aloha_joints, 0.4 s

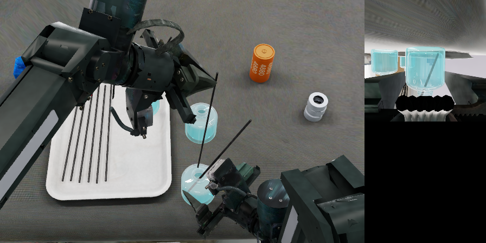R joints 16 132 40 78 -31 -11, 406 -38 48, 63 73 -26, -76 65 -2, 68. L joints -28 112 115 -49 33 -150, 424 -44 337, 27 -76 -59, -93 -36 4, 2. Camera -3 -9 879, 55 1 -83, 1 -100 0
[-0.497, 1.954, 1.999, -0.853, 0.583, -2.620, 0.02, 0.271, 2.308, 0.698, 1.356, -0.535, -0.191, 0.77]

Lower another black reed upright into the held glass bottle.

[-0.512, 1.944, 1.887, -0.754, 0.566, -2.632, 0.00, 0.271, 2.311, 0.695, 1.334, -0.534, -0.193, 0.62]
